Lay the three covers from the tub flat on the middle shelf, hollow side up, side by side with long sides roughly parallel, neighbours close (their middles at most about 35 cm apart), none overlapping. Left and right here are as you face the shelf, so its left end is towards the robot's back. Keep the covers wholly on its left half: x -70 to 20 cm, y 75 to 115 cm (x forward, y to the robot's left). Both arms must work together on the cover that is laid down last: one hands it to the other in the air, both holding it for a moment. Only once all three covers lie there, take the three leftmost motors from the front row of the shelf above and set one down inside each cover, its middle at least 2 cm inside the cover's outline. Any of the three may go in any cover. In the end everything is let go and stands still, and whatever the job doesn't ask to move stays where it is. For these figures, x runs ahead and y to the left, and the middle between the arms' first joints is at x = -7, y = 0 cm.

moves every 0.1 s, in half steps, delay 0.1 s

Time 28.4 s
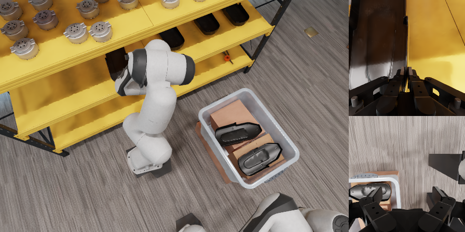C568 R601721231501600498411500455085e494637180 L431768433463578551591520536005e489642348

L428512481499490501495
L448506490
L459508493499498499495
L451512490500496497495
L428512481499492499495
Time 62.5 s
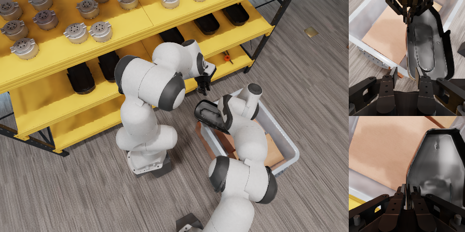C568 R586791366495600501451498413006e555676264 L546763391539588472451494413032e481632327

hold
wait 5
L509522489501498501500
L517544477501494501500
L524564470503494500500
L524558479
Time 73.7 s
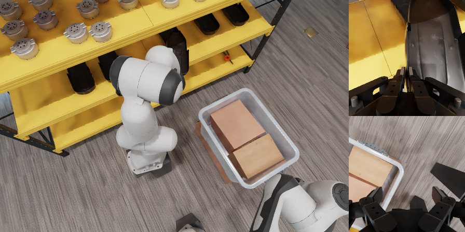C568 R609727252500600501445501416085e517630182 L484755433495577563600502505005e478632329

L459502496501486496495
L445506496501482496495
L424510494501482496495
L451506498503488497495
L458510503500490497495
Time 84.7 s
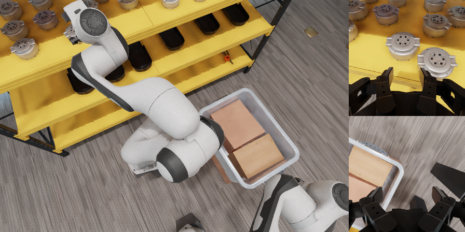C568 R609727252500600501445501416085e517630182 L408666404456572554578501563046e511644282

L506506540499500499500
L511508548496502499500
L514512565
L504508550
L503506531499500499500
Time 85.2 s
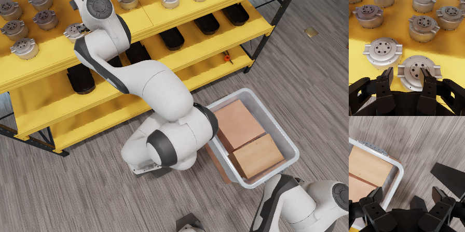C568 R609727252500600501445501416085e517630182 L411668418458574553579501562046e506639290

L507508527
L506508528
L500508523
L501504518
L503504517
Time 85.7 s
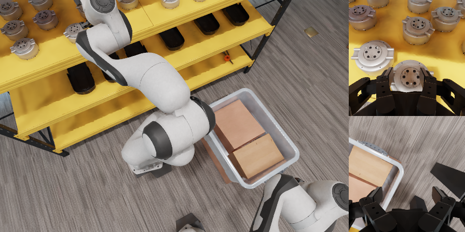C568 R609727252500600501445501416085e517630182 L412670424459574553579500562046e504637294

L501504516499502499500
L500506514e486492506
L501506516
L503504511
L500500506
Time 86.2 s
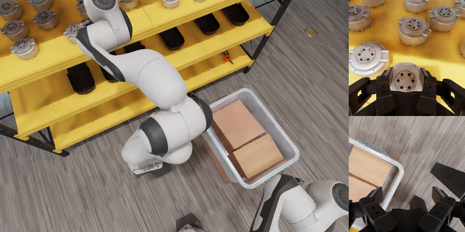C568 R609727252500600501445501416085e517630182 L413671428459575553579500561046e501636296

hold
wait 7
L500510494
L500520489503500500500
L501524490
L503522494
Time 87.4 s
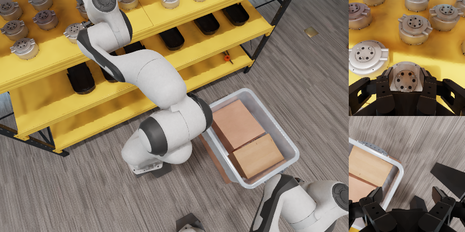C568 R609727252500600501445501416085e517630182 L413673427459575553579500561046e501636296

L503514500
L501512501
L503506500
L503506500
L503506500499500499460
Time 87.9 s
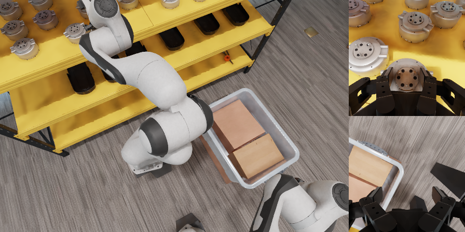C568 R609727252500600501445501416085e517630182 L413675427459574553579500561046e502636295

L503506500499500499460
L504506499499500499460
L503508497500500497466
L503508497500500497466
L503508497500500497466
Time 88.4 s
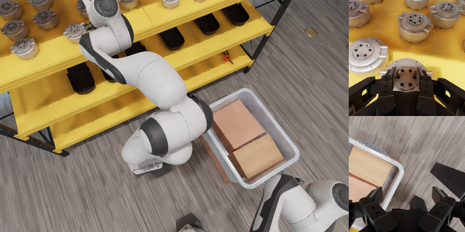C568 R609727252500600501445501416085e517630182 L413675427459574553579500561034e502636295

L503508497
L503508497
L503508497
L503508497
L503500497
L503490497
L503476497
L501462499
L500466500
L499482499
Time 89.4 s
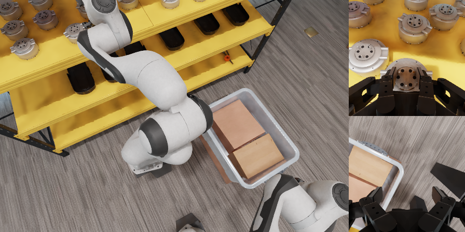C568 R609727252500600501445501416085e517630182 L413672427460575553579499561034e502636295

L499494499
L500490500
L499488501
L499488501
L500492500
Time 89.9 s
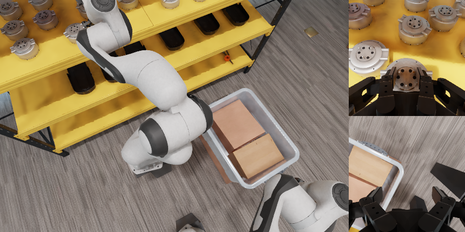C568 R609727252500600501445501416085e517630182 L413671427460575553579499561034e502636295

L499496499
hold
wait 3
L523492483500504500490
L543484466499510501490
L560480452500514500490
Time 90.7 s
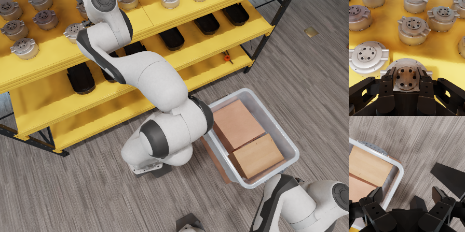C568 R609727252500600501445501416085e517630182 L415669425460574554581500559034e503637293

L558482453501514499490
L552488459501514499490
L533494476499508499490
L537496477499510499490
L547496476499514499490
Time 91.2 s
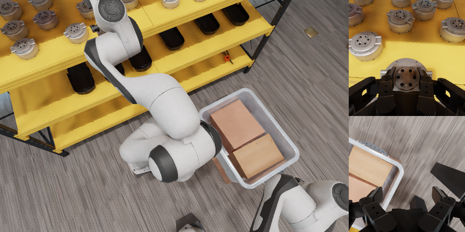C568 R609727252500600501445501416085e517630182 L428665415466574558587501550034e508644278

L567492465501518499490
L548494472501512499490
L545504483501512499490
L552512490499516499490
L572512482499520499490
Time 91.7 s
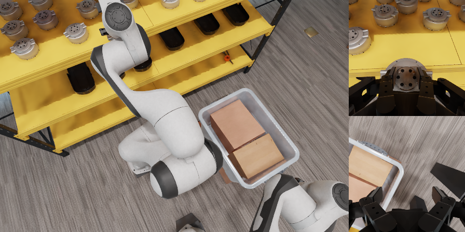C568 R609727252500600501445501416085e517630182 L441664409474575561592501538034e509650268

L550506482500514500490
L540518494501514499490e482512470
L545534506499518499490
L566540507500520497490
L545522503501512499490
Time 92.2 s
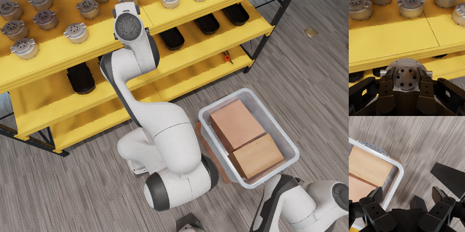C568 R609727252500600501445501416085e517630182 L456670407485576564597501523034e505654259

L533530507500510500490
L534544514499512501490
L547558521499514499490
L532538516501510499490
L523538517501508499490
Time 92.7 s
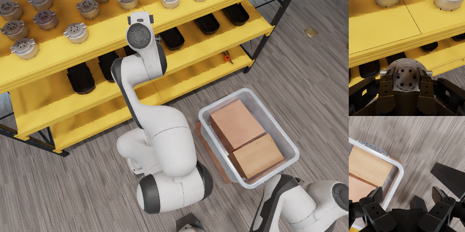C568 R609727252500600501445501416085e517630182 L467680409492576564599501511034e501655256

L524548521500508500490
L535566524499510499490
L524544518500506500490
L517540517501506499490
L517550520500506500490
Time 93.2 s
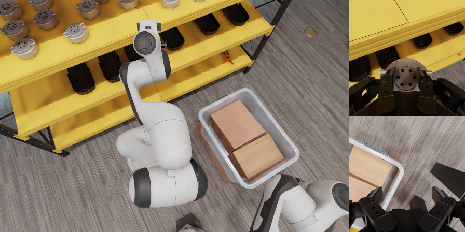C568 R609727252500600501445501416085e517630182 L473692413497577564600501504034e496651258

L524570524499506499490
L516548518
L513540516501504499490
L513550518
L517574523500504500490
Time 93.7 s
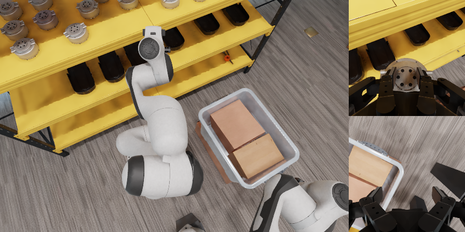C568 R609727252500600501445501416085e517630182 L478705417500578563600501500034e492645264

L510552518
L507542516
L507550513
L511576517
L506554514500502500490
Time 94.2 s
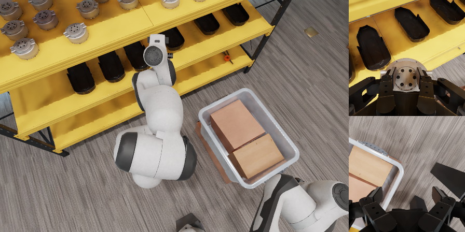C568 R609727252500600501445501416085e517630182 L481721421500578563600501498034e487637276

L501544513
L500550511501498499490
L500574514
L499554513
L493544510501496499490
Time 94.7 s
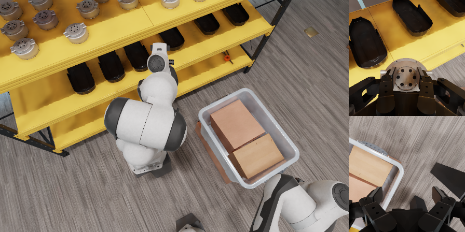C568 R609727252500600501445501416085e517630182 L481737424500578562600501499034e480630297

L489548508501492499490
L486574506500492500490
L487554507501494501490
L472532508503490500490
L453528507504482499490
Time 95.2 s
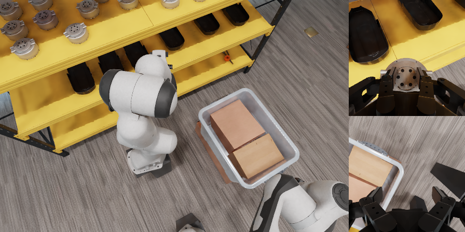C568 R609727252500600501445501416085e517630182 L479751426497578562600501504034e474629317

L441546506503480500490
L466532506501488501490
L467508518503492500490
L453494532506488500490
L431504535504484501490
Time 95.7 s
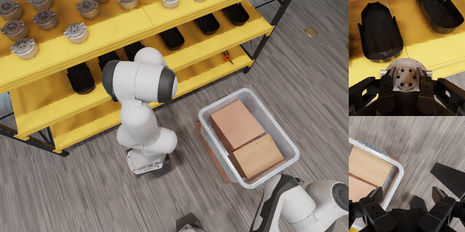C568 R609727252500600501445501416085e517630182 L467756430489576564598499518034e474632329

L453508524501490501490
L473508532500496500490
L466512542500494500490
L448520555501492501490
L466516540
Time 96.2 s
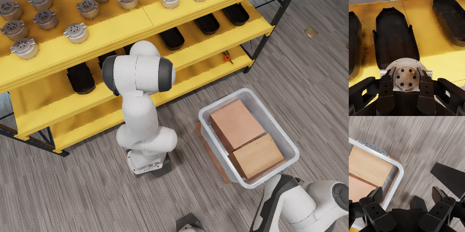C568 R609727252500600501445501416085e517630182 L454759439483576563596500527034e472635338

L479518535501496501490
L476524541
L466536556500494500490
L473526541e503526545
L483522531e506522534
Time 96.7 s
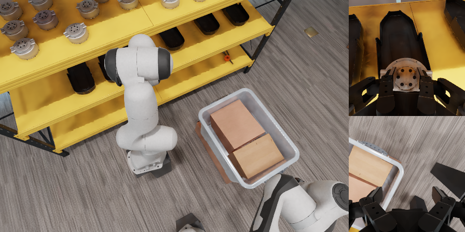C568 R609727252500600501445501416085e517630182 L446765451480575563595500531034e470641351

L491520528
L484526532500498500490
L483524528
L493516518
L497508511
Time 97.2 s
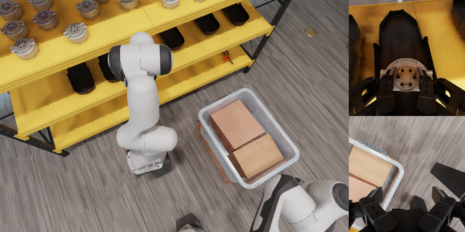C568 R609727252500600501445501416085e517630182 L442770458479575562595500532034e470647358

L496510507
L497512506
L499516507
L499514507
L497512506501498501490
